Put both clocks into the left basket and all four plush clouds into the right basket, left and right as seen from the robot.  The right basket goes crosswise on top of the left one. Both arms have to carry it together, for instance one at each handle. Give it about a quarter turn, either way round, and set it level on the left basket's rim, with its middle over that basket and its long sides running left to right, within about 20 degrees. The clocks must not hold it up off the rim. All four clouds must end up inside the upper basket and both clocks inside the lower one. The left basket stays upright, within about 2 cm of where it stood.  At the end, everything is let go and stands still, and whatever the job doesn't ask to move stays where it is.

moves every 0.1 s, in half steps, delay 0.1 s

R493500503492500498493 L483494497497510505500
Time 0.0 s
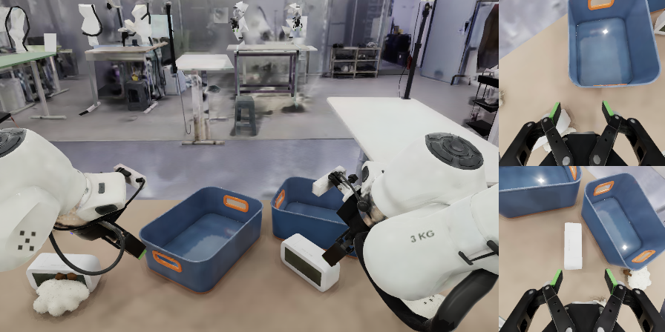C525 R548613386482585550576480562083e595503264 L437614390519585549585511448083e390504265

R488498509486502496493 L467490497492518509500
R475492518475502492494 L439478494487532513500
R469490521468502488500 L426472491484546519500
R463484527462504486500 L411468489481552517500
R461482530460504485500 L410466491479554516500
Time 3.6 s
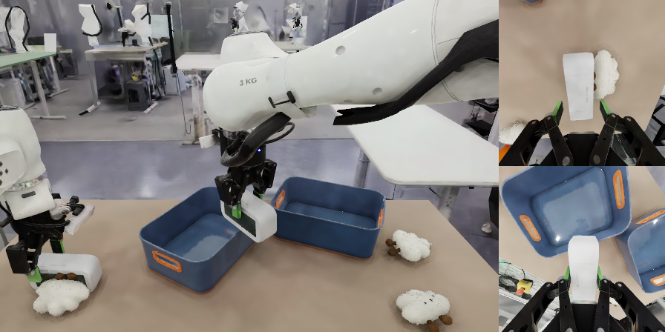C525 R496597398500600501577500563047e571517304 L393626386500600500496500400076e386505280

R387488514
R396502515
R423538512
R442564507
R475590504
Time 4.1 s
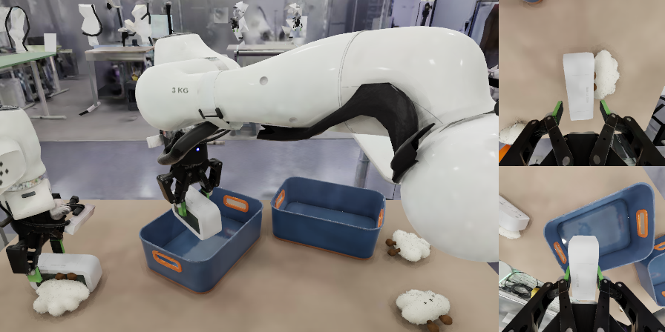C525 R470601401501600500577499563047e555533316 L393626386500600500496500400076e386505281

R489596503
R502582501
R500564500
R500534500
R500522500
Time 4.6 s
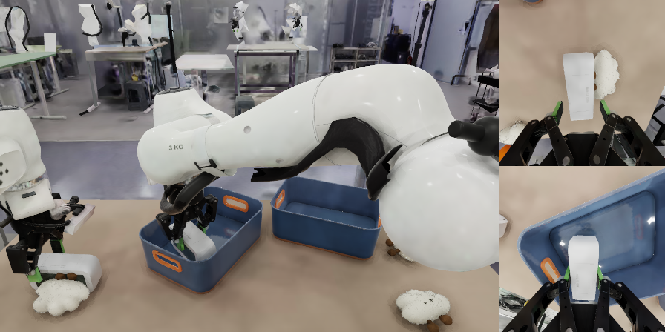C525 R468623401501600500577499563047e553538319 L393626386500600500496500400076e386505281

R500506500
hold
hold
hold
hold
R500496500500500500515 L500500500500500500460
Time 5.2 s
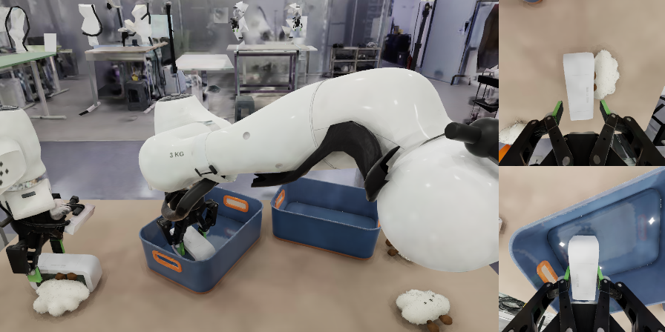C525 R468625401500600500577499563047e553538319 L393626386500600500496500400076e386505281

R501496498500500500515 L500500500500500500460
R501496498500500500515 L500502500500500500460
R501496498498500499509 L500502500500500500460
R501476498 L500502500500500500460
R500456500 L501502498500500500460
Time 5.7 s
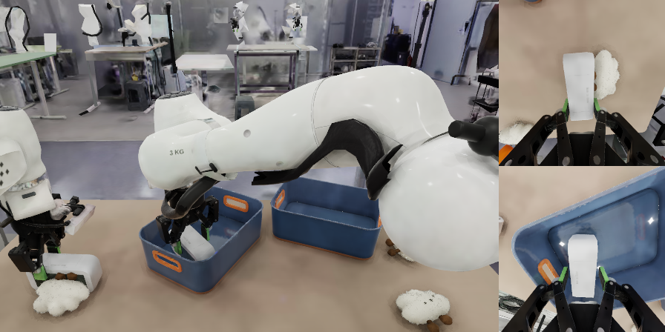C525 R468623401501600500577499563063e553537318 L393627386500600500496500400048e386505280

R516426500500504500500 L501480498500500500460
R534414502500508500500 L501458498500500500460
R569430506503516499500 L503414499
R593456504503522499500 L503390499
R614490505505526499500 L524392510
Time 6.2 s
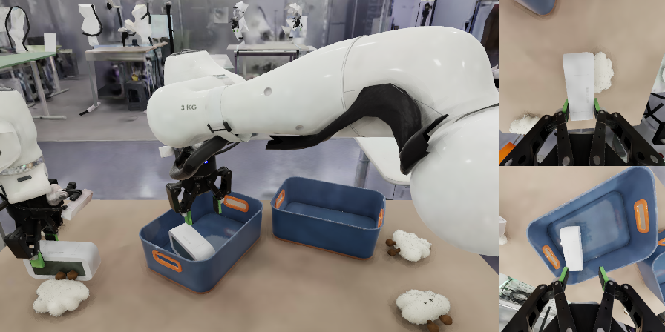C525 R478605402502600502583497556062e559529314 L394615387501600501496501400047e384505277

R620500506507528500500 L542410520
R622508505507528500500 L580446538
R621508507506528501500 L597466548
R621506507509528501500 L609488556
R621506507509528501500 L611494557
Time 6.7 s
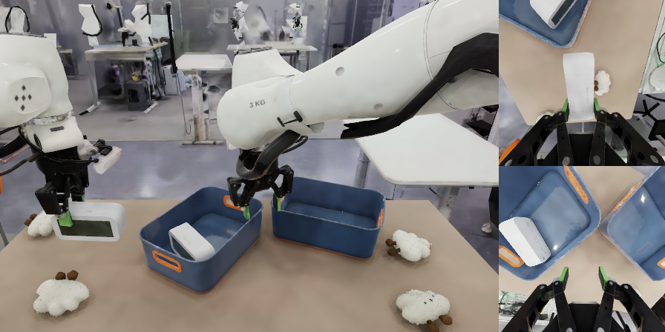C525 R511604405504600507595494531062e574515303 L412598395500600501495501400047e389505280

R621506504509528501500 L611498557
R623506508509528501500 L612498558
R622506510509526501500 L612496558
R620506509509526501500 L611494557
R622504510509528501500 L611494557
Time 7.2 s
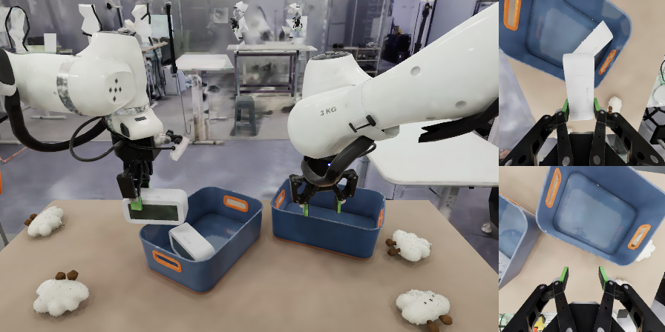C525 R545605407507599513600493504062e585508293 L443599410500600501495501400047e406511298

R622504510509528501500 L610496558
R620504509508528502500 L597496553
R620504509510528503500 L583494545
R622504510511528502500 L556492531
R620504509511526502500 L541494522
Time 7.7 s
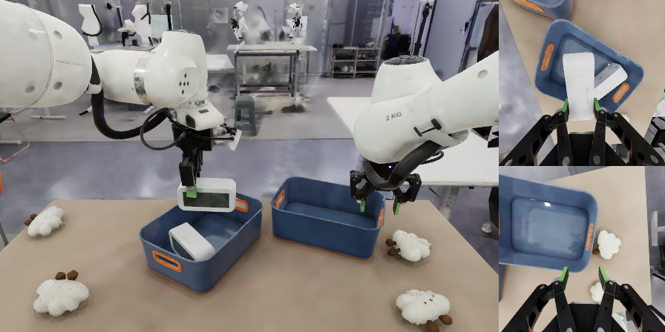C525 R578606410509598518597496475062e592506286 L469599423500600501495501400048e420523313

R604504509508522502500 L516496512
R593504509508520502500 L504496505
R561502506506516501500 L496494500
R544502505503510502500 L497494498
R520500502 L498496499
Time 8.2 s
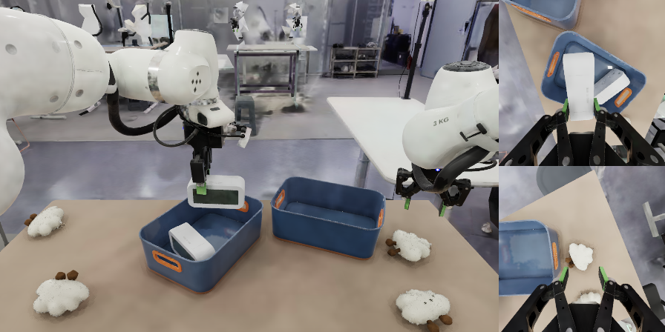C525 R602607412511597523590500457062e596505285 L473599425500600500496500400048e423527317

R505500503
R496500502
hold
hold
hold
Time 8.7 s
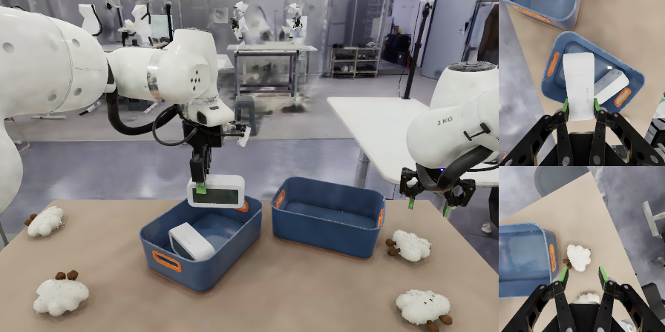C525 R604607412511597523590500456062e596505285 L473598425500600500496500400048e423527317

R498504499496490500521 L500522500
R498510496488480500521 L500546500
R494516490480468502520 L502580501
R493518489475456504510 L502594501
R494536487475454506500 L500582500
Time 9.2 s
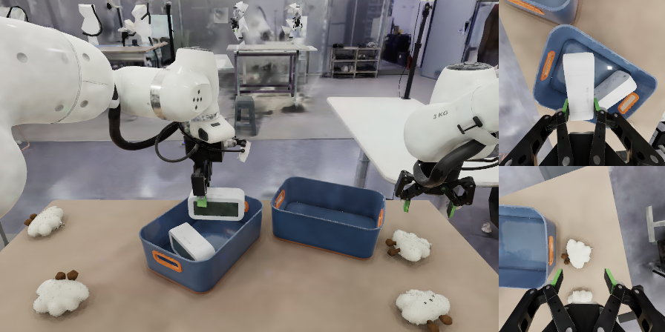C525 R603609410507599514597496475083e596506288 L473610425500600500496500400048e424527317

R494552490477454507500 L500564500
R495578492484466507500 L500536500
R496590495491480504500 L500524500
R498582499496490502500 L502508501
R498566499
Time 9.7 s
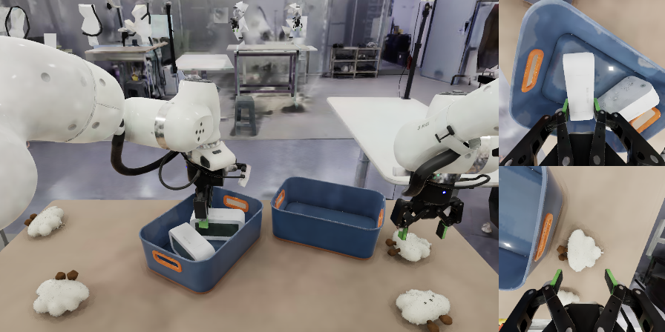C525 R602627407501600500600499506084e594510299 L473623425499600500496500400047e425529318

R499536502
R500524500
R499510502
R499504502
hold
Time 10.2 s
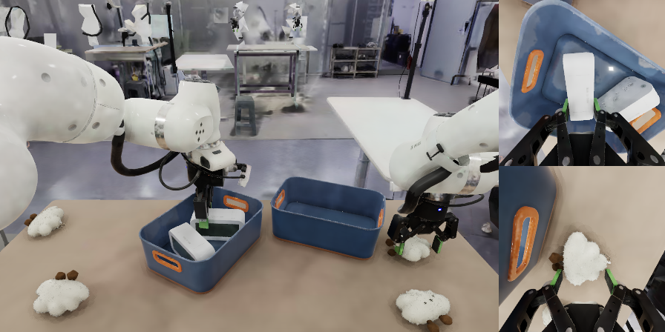C525 R602636407500600500600500507084e594512304 L473623425500600500496500400047e425529318

hold
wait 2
R500500500500500500460 L498500499500500500515
R500500500500500500460 L498498499500500500515
R500502500500500500460 L500496500500500500515
R500502500500500500460 L500496500500500500510
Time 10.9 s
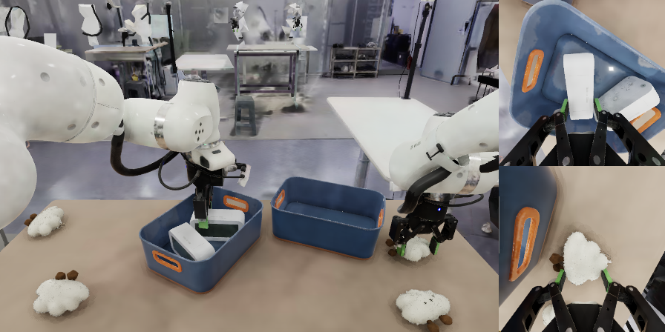C525 R602636407500600500600500507067e594512304 L473622425500600500496500400057e424529318

R500502500500500500460 L498478499
R500502500500500500460 L498458496
R500482500500500500460 L478436482500498496500
R500462500500500500460 L460432474501496491500
R501424498 L429452451502492485500
